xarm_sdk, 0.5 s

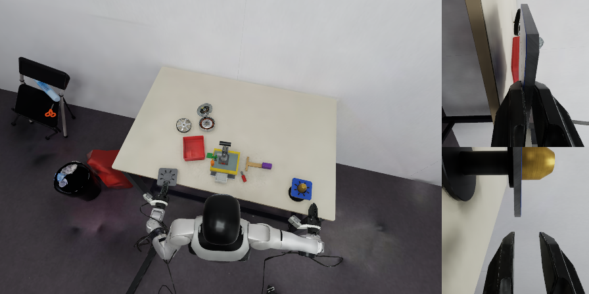R 179 -419 82, 99 -11 1, -1 0 100, 23. L 256 286 29, 100 -9 -3, 3 -9 100, 7. Camera -149 8 1193, 48 1 -88, 6 -100 2
right.set_servo_cartesian([178.7, -419.4, 82.3, 89.5, -0.2, 83.4])
right.set_gripper_position(242)
left.set_servo_cartesian([256.0, 285.8, 29.3, 92.0, -5.2, 84.8])
left.set_gripper_position(72)

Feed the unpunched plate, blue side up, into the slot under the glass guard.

right.set_servo_cartesian([186.5, -364.8, 97.4, 89.7, -0.2, 95.7])
right.set_gripper_position(324)
left.set_servo_cartesian([260.8, 261.7, 61.2, 89.3, -50.2, 86.1])
left.set_gripper_position(0)
